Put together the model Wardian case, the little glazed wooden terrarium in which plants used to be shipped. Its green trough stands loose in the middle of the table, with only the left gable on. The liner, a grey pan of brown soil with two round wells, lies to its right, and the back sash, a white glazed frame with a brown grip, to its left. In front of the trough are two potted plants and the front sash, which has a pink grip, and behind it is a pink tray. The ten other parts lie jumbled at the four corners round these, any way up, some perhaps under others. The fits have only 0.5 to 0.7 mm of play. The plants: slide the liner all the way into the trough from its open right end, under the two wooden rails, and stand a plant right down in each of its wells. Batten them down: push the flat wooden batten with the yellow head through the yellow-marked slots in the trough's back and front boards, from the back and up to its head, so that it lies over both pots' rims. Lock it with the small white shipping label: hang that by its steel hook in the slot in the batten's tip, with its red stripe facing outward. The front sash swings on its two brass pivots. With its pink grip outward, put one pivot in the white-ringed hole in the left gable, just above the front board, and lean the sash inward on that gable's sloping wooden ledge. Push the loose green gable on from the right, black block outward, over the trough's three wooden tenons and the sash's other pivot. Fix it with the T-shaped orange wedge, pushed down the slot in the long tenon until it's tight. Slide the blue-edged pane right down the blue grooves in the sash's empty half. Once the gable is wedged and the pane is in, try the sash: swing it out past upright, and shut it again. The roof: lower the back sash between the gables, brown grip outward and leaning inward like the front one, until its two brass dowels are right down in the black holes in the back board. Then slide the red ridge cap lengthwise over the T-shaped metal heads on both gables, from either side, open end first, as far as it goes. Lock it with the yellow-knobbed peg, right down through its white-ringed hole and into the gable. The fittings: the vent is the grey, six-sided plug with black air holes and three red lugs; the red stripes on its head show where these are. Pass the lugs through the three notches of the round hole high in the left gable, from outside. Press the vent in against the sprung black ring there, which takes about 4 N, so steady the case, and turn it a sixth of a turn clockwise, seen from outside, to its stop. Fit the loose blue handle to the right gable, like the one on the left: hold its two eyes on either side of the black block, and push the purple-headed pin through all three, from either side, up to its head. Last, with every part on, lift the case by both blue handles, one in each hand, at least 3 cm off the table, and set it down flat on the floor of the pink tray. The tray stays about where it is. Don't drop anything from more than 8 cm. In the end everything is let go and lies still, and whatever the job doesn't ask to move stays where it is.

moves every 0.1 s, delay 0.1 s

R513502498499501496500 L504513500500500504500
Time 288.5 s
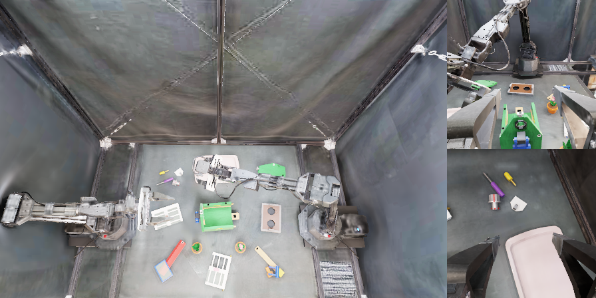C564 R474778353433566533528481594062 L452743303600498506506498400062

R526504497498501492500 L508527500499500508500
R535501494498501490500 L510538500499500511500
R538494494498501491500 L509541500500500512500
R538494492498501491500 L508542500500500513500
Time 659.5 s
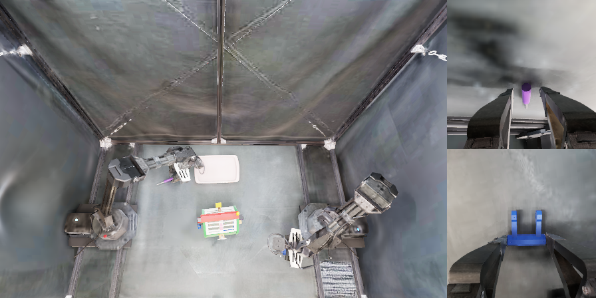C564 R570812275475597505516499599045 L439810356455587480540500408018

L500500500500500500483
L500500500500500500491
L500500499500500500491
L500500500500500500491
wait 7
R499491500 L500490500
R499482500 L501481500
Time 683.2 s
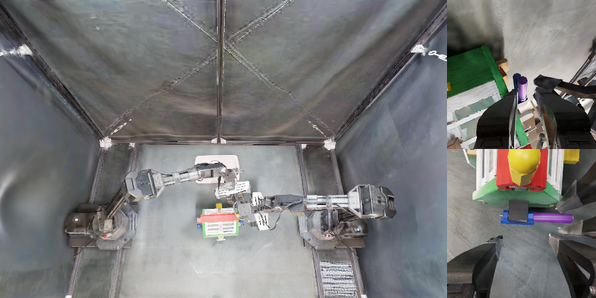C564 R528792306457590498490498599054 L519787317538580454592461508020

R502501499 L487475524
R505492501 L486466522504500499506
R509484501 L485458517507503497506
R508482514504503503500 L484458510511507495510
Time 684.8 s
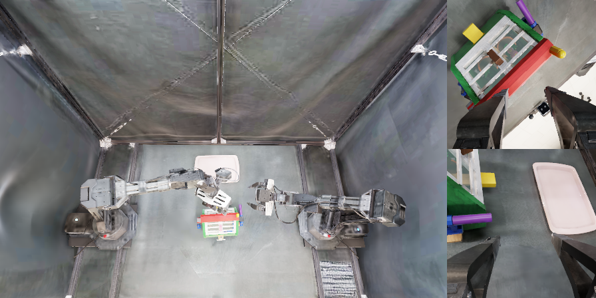C564 R529787328421557524513477596061 L496760305533591476577459450044

R502507472491490512500 L480501504512511497500
R503510466489488508500 L480502505513511497505
R503511464489488507500 L480502505513511496505
R502513464489489505500 L481504505513512496505
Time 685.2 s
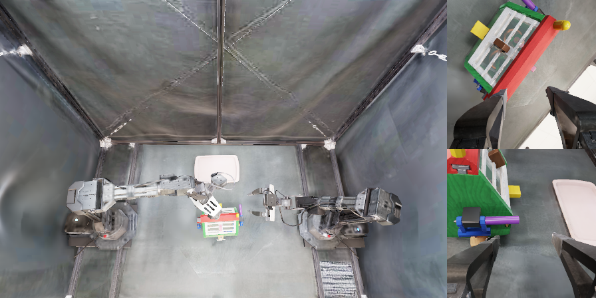C564 R529789317411545507503489599061 L488759301534593484564465431049

R500513464489489504500 L481505506513512497500
R496516468491491501500 L480507506513512498505
R493519472494492499500 L481507506513512497500
R496515482497495499500 L481508507513512497505
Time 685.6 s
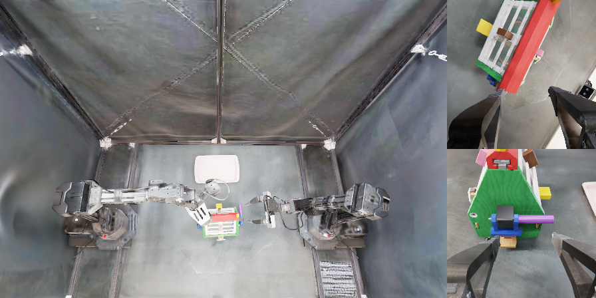C564 R528793309410542495494499600061 L481760299535593491551473419054

R498506491 L482510508513512497500
R500502496 L481513508513513497505
R500501497 L481515508514514497500
R500500497 L481521508514514498500
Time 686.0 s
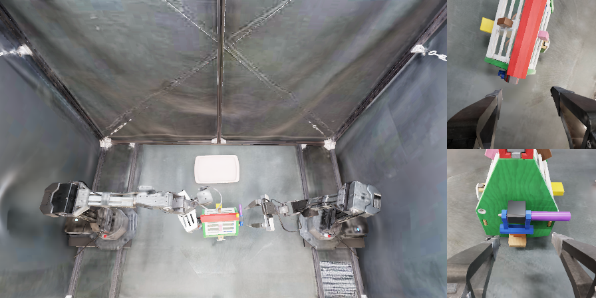C564 R527795306410543492491501600061 L474761298539592498534483408059

R501500497 L481526508515515498500
R501500498 L489536509512512498500
R501501498 L496542509510509498500
R501501498 L501542510508506499500
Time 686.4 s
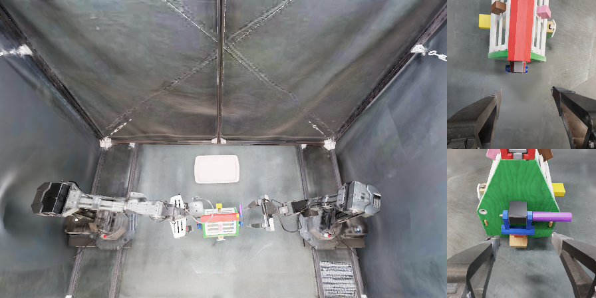C564 R527795306410542491491501600061 L468771297543590504515497401060

R501501499 L505539510505504501500
R501501499 L507536511503501502500
L507532511502500502500
L506528512502499502500
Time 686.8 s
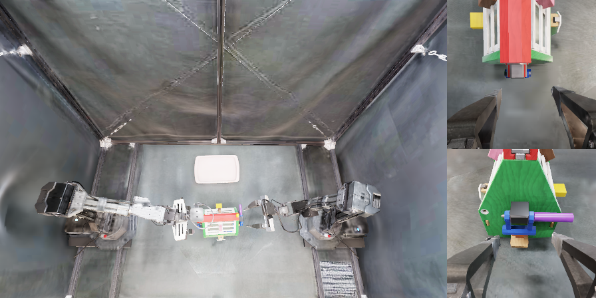C564 R526795305410542491490501600061 L469780296544589504510500401060

L505525512502498502500
L504521512502498502500
L504519512502498502500
L503518512501498503500
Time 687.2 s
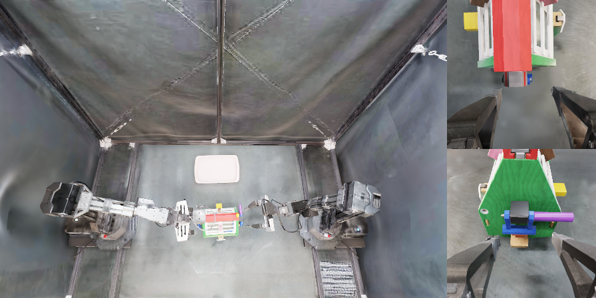C564 R527795306410543491490501600061 L471785297545589505509501400060

L503518511501497503500
L503517511501497502500
L502516512501497502500
L501514512501498502500
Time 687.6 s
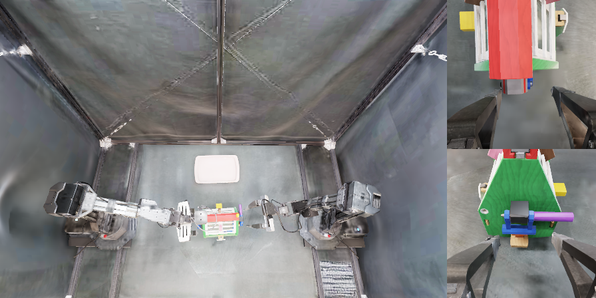C564 R527795306410543491490501600061 L472788296545589505509501400060

L500512512501497502500
L500511512501497502500
L500511512501497502500
L500510512501498502500
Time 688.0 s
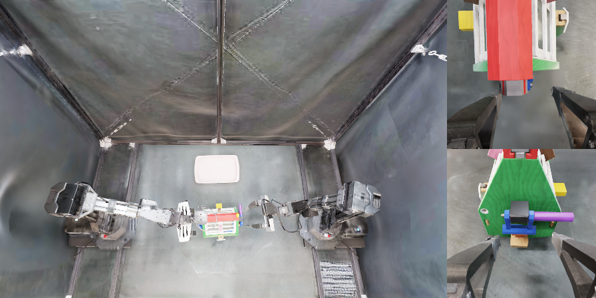C564 R527795306410543491490501600061 L472788296545589505509501400060

L500510512501498503500
L500507511
L500503507
L500501503
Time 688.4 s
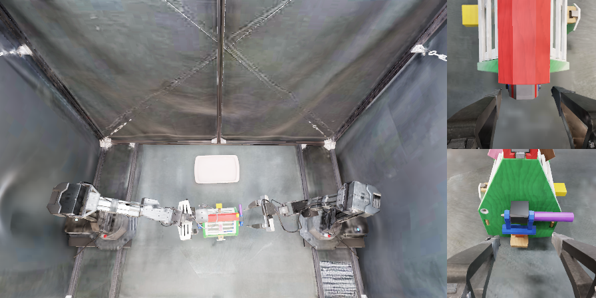C564 R527795306410543491490501600061 L472791299543590506511502401060

hold
hold
hold
hold
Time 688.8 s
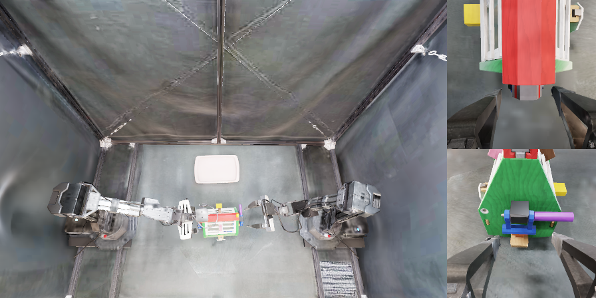C564 R527795305410543491490501600061 L472791299542591506511502401060

R498501497500502500500 L506505500500502499500
R495503496 L510511500500505499500
R496504494 L509509501499504499500
R494505495500502499500 L508508500
R493504495 L507508500
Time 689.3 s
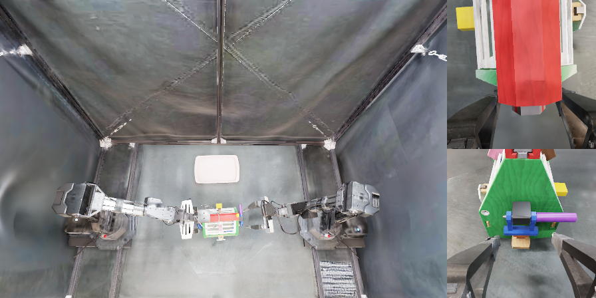C564 R526796305410543494493501600061 L474795300542591504506502400060

R492505494500502500500 L507508499
R493503497 L505505499
R491502498 L504501499
R490502498 L503499500
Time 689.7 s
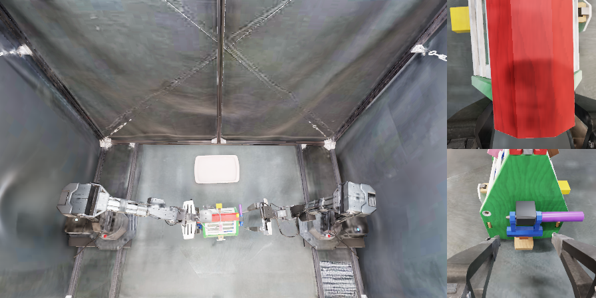C564 R525797303410543495495501600061 L475797300542591504506502400060

R489503498 L502498500
R488503498 L502498500
R491503498 L502498500
R493501498 L502498500
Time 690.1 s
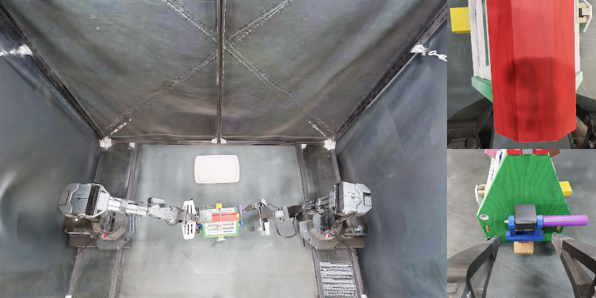C564 R522798303410543496496501600061 L475797300542591504506502400060

R495499498
R496499497
R496500498
R496499498
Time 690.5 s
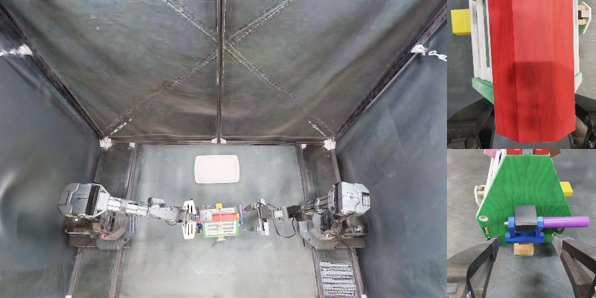C564 R522798303410543496496501600061 L475797300543590504506501400060

R497500498
R499501499
hold
hold
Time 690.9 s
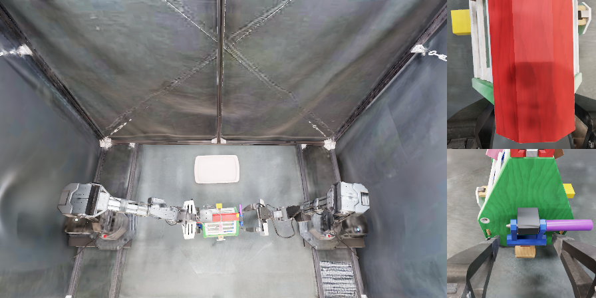C564 R521798303410543495495501600061 L475797300543590504506501400060

hold
R500500500500500500460 L500500500500500499460
R500500500500500500460 L500500500500500499460
R499499501500500500460 L499500500500500500460
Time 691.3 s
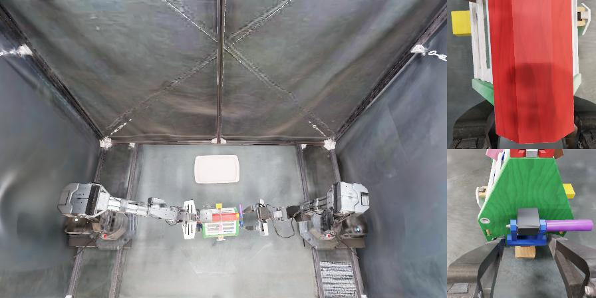C564 R521798303410543495495501600046 L476797300543590504506501400047

R499499500500500500460 L499500499500500500460
R500500501500500500460 L499500500500500500460
R501500501500500499460 L499501500500500500460
R500499501
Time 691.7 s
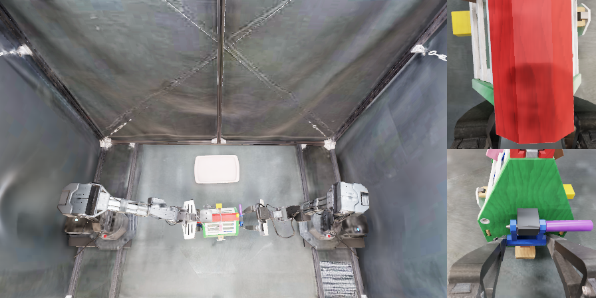C564 R521798303410543495495501600045 L476797300543590504506501400046

hold
hold
hold
R501488501 L498488500
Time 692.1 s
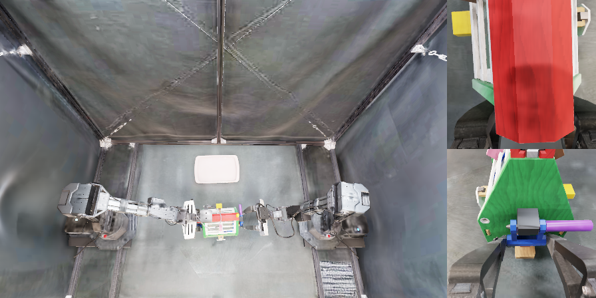C564 R521798303410543495495500600045 L476797300543590504506501400046

R502477502 L497476500
R501466509 L498465508
R501462517 L498462516
R499470530 L497471528
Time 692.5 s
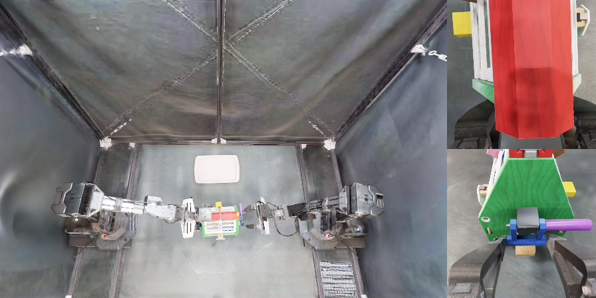C564 R521791304411544494494502600045 L475789301544590504506501400046

R498479539502501501490 L497479537
R498488530 L498488528
R497491530 L499490529
R496490533501500503490 L499492532
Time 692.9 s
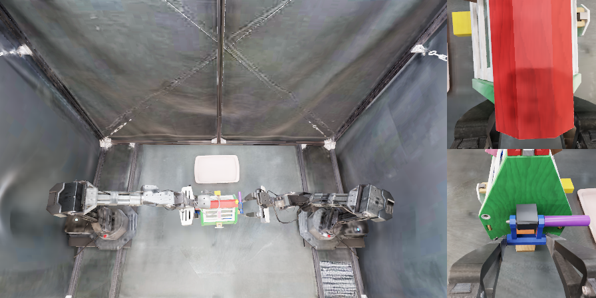C564 R521786314411545495495501600045 L473784312543590504505502400046

R496492529 L501492528
R496494534 L501493532
R495495535 L500495535499500500490
R496495530 L501496529
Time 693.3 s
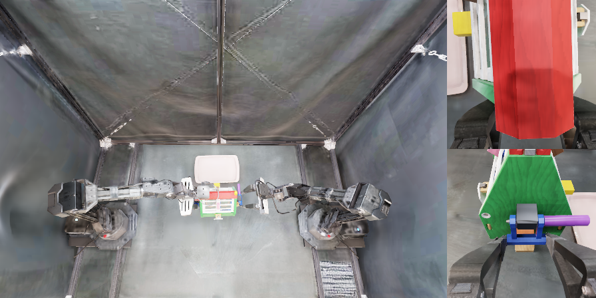C564 R520784324411544495495501600044 L472782321543590504504502400046

R496494534 L501497533
R496496535500501502490 L501498535
R496495532 L501498530
R496494534 L502498533
